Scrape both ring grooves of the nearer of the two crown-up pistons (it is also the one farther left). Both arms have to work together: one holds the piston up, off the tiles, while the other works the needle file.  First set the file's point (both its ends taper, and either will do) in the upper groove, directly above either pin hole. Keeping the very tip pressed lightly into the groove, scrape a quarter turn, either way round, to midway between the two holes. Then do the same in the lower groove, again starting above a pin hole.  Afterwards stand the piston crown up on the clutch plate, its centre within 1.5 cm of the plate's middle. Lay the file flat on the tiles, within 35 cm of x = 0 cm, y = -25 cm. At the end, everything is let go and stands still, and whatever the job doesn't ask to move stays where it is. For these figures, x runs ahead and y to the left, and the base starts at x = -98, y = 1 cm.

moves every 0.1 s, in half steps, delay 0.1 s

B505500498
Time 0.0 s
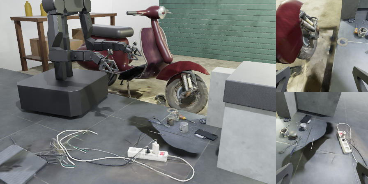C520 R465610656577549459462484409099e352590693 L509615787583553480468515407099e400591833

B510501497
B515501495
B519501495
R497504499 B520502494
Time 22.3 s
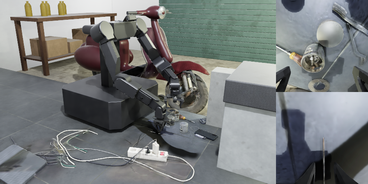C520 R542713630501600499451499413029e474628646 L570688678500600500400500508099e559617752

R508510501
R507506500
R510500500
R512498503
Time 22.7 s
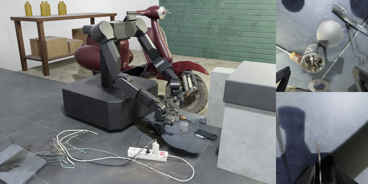C520 R541715629500600498450498413029e475627645 L570688678500600500400500508099e559617752

R512496503
R512496503
R514496502
R512498503
R509498506
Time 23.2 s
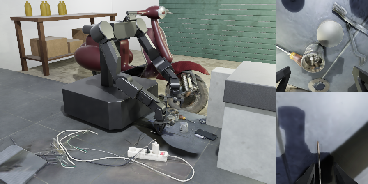C520 R542715629500600498450498413029e476627645 L570688678500600500400500508099e559617752

R502502506
R500504503
R498504501
R498504501
R498504501
R498504501
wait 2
R500504503
R498508504
R498508504
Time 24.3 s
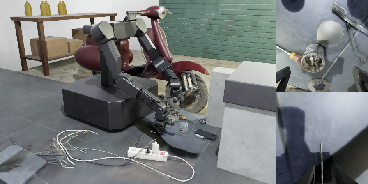C520 R543715630500600498451498413029e477627645 L570688678500600500400500508099e559617752

R496510505
R498508504500500500495
R498508504501500502495
R498508501500500500488
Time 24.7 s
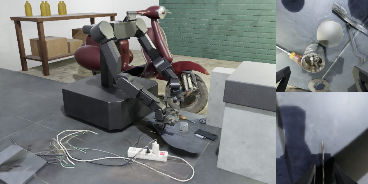C520 R542716631500600498451499413026e477627645 L570688678500600500400500508099e559617752

R499506498500500500491
R500504497500500500495
R500504497
R502504496
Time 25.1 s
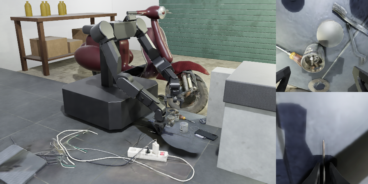C520 R541717631499600499451499413015e477626645 L570688678500600500400500508099e559617752

R502502496e505496486
R502504496e504496485
R495506486494496502500
R495504486
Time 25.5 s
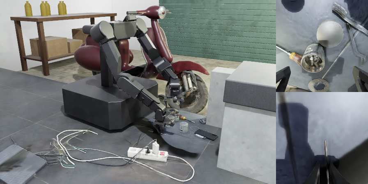C520 R542718634500600501451501413015e478626645 L570688678500600500400500508099e559617752

R494504485
R495504486
R496504488
R495504486
R495504486
R495504486
R495504486
R495504486
R495504486
R495504486
R495504486
R495504486
R495504486496500501484
R495504486496500501484
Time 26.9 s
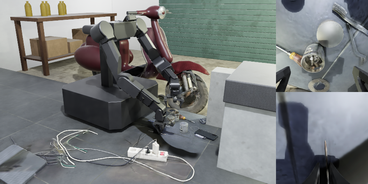C520 R542718633500600501451501413010e478626644 L570688678500600500400500508099e559617752

R496504491497498500494
R493504488
R496504495
R499502496
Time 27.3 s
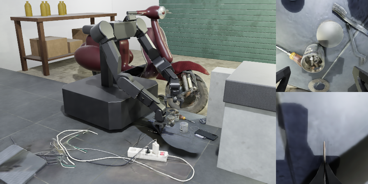C520 R542718632500600500450500413002e478626644 L570688678500600500400500508099e559617752

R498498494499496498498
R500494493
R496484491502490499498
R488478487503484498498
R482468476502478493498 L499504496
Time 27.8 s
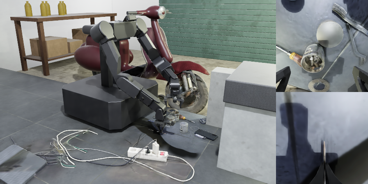C520 R543715633501600503455503411002e476626643 L570688678500600500400500508099e559617752

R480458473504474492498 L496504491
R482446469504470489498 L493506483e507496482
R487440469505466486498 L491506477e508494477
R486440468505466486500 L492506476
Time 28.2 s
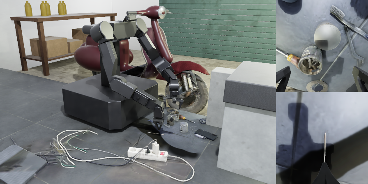C520 R539707630505600509475510404000e466628638 L569689676499600500400499508099e559617750

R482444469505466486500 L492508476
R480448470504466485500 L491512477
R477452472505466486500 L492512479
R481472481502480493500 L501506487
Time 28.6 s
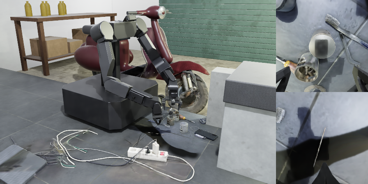C520 R537696625512598517502517401000e458626630 L566691671498600500400498508099e559617746

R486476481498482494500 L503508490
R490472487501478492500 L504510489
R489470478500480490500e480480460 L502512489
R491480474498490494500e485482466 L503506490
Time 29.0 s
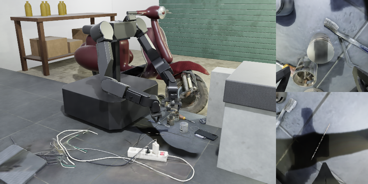C520 R534691624514596522517520403000e454624625 L565693669498600500400498508099e558617743

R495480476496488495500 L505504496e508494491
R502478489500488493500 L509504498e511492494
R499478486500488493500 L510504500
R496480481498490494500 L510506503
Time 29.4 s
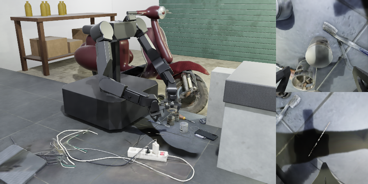C520 R533688622516596524526520405000e452622621 L564693668499600500400499509099e559617741

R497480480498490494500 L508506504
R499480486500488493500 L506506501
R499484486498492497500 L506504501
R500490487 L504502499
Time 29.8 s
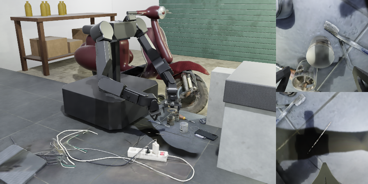C520 R532686621517595526533520408000e450620618 L564694668499600500400499508099e559616741

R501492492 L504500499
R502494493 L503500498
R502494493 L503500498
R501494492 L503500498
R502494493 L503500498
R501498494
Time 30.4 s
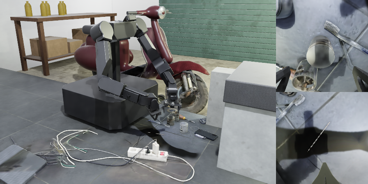C520 R532685620517595526534519408000e450619618 L565694668499600500400499508099e559616741

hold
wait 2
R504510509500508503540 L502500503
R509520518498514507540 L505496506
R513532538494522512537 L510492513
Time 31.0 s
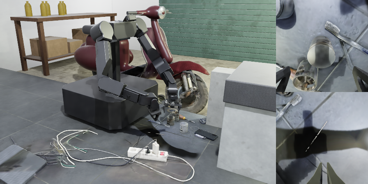C520 R532685618517596523530518406017e451620618 L565694668499600500400499508099e559616741

R516542553493528515517 L516488518
R515544568498530514505 L517484520
R509542553493532515500 L523484528
R505542536492532513500 L521484529
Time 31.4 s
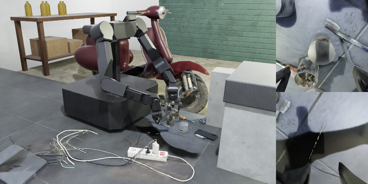C520 R535691624511599513508512401043e454624626 L566693670499600501400499509099e560616743

R503544538494532512500 L521482525
R500550537494530512500 L517484523
R493552535497524512500 L514488519
R490550530498520511500 L511490519e515490521
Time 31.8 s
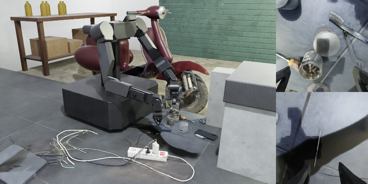C520 R538696627507600504485505401043e458628633 L568690673500600501400500509099e562615746

R488540521499514508500 L509494516e515490517
R488536521500510507500 L515494517
R489534518499508506500 L511494512
R488532521499508506500 L507494510
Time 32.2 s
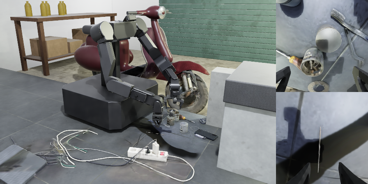C520 R538700628504600501476502403043e461629637 L569688674499600500400499508099e563613748

R491530522499508506500 L508496511
R491532524499508506500e511504512 L510496513
R489532523500506507500e510504510 L510496513
R491524519 L510496513e514490509
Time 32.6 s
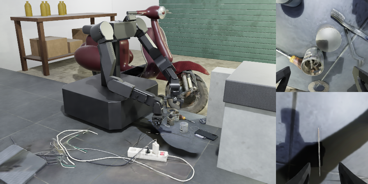C520 R537704629502600498470499405043e462629639 L570688675499600500400499508099e564613748

R495514514 L508498511e513490508
R501508512 L513498510
R504506512 L509498508
R502506513 L506500508
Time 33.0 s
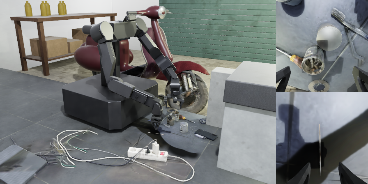C520 R536706630500600499470499405043e463629639 L570688675499600500400499508099e565612749

R502506513 L506500508
R502506509 L504502505
R497506502
R496506501
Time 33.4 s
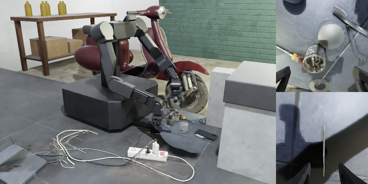C520 R537706632500600499470500405043e463629640 L571687676500600500400500508099e565612750

R497504500
R498504501
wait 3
R507508500500502500486
R517514500500502500486
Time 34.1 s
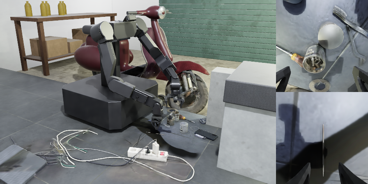C520 R537706632500600499470499405041e464629640 L571687676499600500400499508099e565612750

R522520499500502500491
R525518494
R518518494
R506514495
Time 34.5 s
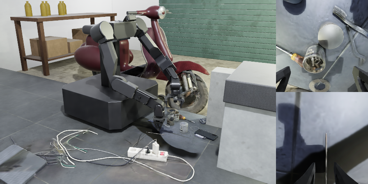C520 R540710632501600499469499405029e469628640 L571687676499600500400499508099e565612750

R505514496
R508512497
R509510496
R510510497
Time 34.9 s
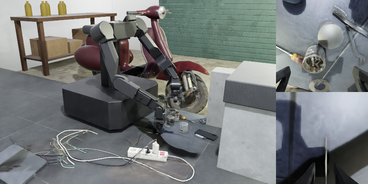C520 R541713631500600499468499405029e472627640 L571687676499600500400499508099e565612750

R508512497
R505508496
R503506498
R505502496
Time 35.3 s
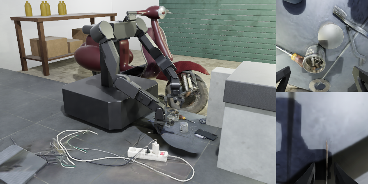C520 R541715631500600499468498405029e475626640 L571687676499600500400499508099e565612750

R506498498
R509496498
R509496498
R509496498
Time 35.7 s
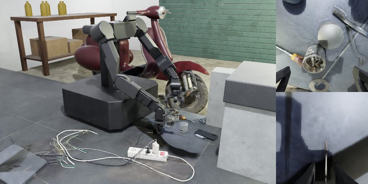C520 R541715631499600498468498405029e475625640 L571687676499600500400499508099e565612750

R506498498
hold
hold
hold
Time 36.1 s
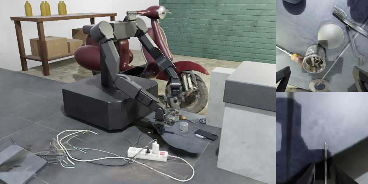C520 R542715631500600498469498405029e475625640 L571687676499600500400499508099e565612750

hold
R498504501
R497506500
R494510499
R494512499
R489512498501502502495
R492510499501502502494
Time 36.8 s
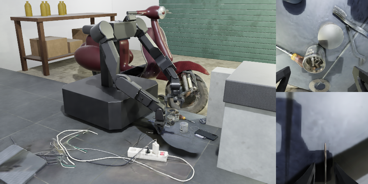C520 R541716631500600498469498405028e475625640 L571687676499600500400499508099e565612750

R492510499500500500488
R490512500501500502492
R489512498
R488512497
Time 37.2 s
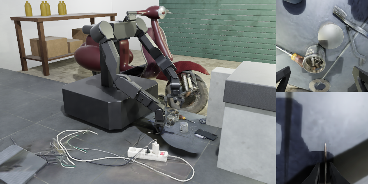C520 R541716631501600498469499405016e475625640 L571687676499600500400499508099e565612750

R492510496
R492510496
R492510496
R493510498
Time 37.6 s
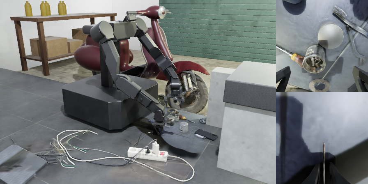C520 R540717630500600498469499405016e476625640 L571687676499600500400499508099e565612750

R493508498
R493506498
R493506498
R493506498
R493506498
R493506498
R493506498
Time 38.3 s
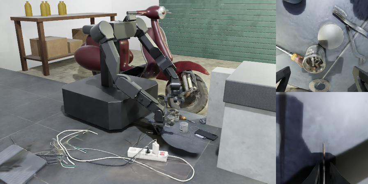C520 R540718630500600499469499405016e476625640 L571687676499600500400499508099e565612750

R493506500
R496506501
R498504501
R496504501
R494506499
R498504501
hold
R497504500
R497504500
R497504500
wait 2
R497504500
R497506500
R496508501
R494510499
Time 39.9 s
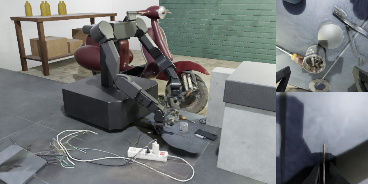C520 R540718630500600499469499405016e476625639 L571687676499600500400499508099e565612750

R494510499
R494508499
R494508502
R494508502
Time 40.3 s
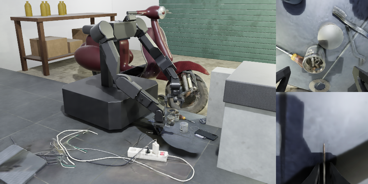C520 R540718630500600499469499405016e476624639 L571687676499600500400499508099e565612749

R495508504
R495508504
R495508504
R495508504
R496508505
R496508505
R495508504
R494508502
R495508504
R495508504
R496508505499500498484
R495508504499500498484
R492508506500500500493
R492508506
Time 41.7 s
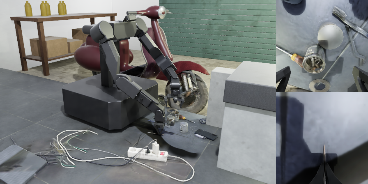C520 R541718630501600499469499405002e476625639 L571687676499600500400499508099e565612749

R493508508
R493508508
R492504506501498502498
R492500503503496500498
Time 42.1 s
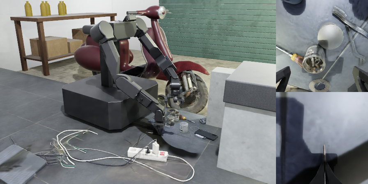C520 R541718630501600499469499405002e476625640 L571687676499600500400499508099e565612749

R492488499503488498498
R491476492505484496498
R494458475504478492498 L498504497
R507440465503474488498 L494506492
